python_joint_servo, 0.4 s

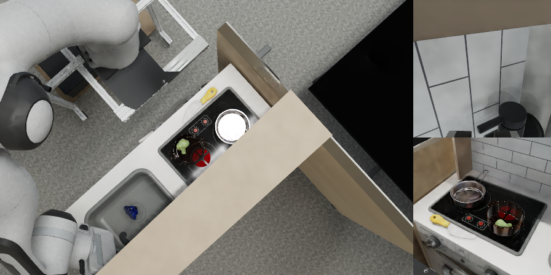R joints -67 38 17 -116 80 124 0, 473 -356 89, 80 44 -41, -47 3 -88, 15. Camera 418 -10 1217, -4 2 -100, 67 74 -1
arm.servo_j([-1.176, 0.668, 0.299, -2.033, 1.397, 2.163, 0.001])
arm.gripper.move(0.015)

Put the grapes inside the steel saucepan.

arm.servo_j([-1.222, 0.495, 0.243, -2.196, 1.274, 2.165, -0.006])
arm.gripper.move(0.050)
